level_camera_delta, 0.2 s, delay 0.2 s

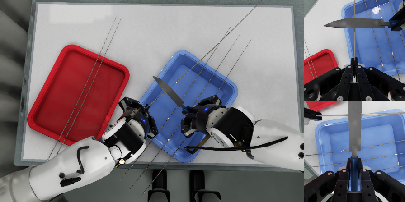R 97 682 71, -30 92 24, 70 4 71, 15. L -24 682 83, 19 87 45, 65 23 -72, 4. Camera 837, -1 99 15, 100 1 0

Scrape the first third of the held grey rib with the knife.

R541498538501501500485 L500500500500500500498
